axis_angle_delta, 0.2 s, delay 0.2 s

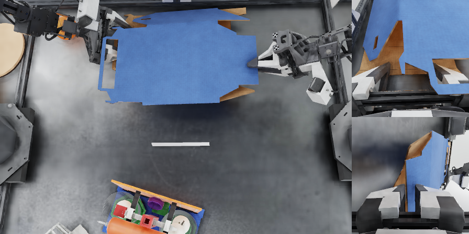R 166 -175 104, 0 83 -55, 4 55 83, 13. L 285 132 15, -2 -89 -46, -100 2 0, 70. Camera -173 -7 781, 30 2 -95, 0 -100 -2

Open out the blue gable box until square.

right position: 0.2 0.8 1.6; rotation: 0.84 -0.54 0.01 1.5; gripper: 0.0
left position: -0.1 0.2 -0.4; rotation: 0.98 0.16 -0.11 0.7; gripper: 7.0
